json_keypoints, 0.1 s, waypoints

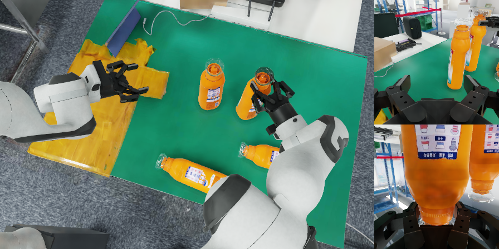R 684 -397 273, 77 64 0, -64 77 1, 50. L 620 -5 252, 58 -74 -34, -79 -62 -1, 85. Camera 169 -266 1223, 32 7 -95, 23 -97 0
{"right": {"points": [591.8, -474.1, 273.3, 706.3, -423.8, 272.7, 661.0, -369.9, 273.5]}, "left": {"points": [549.7, 83.8, 293.3, 578.3, -37.0, 251.9, 660.7, 27.7, 252.6]}}

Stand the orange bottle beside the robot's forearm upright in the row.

{"right": {"points": [593.1, -474.7, 255.2, 695.3, -410.0, 255.5, 675.5, -386.2, 255.2]}, "left": {"points": [551.5, 84.3, 292.8, 578.7, -37.1, 251.9, 661.7, 26.7, 252.0]}}
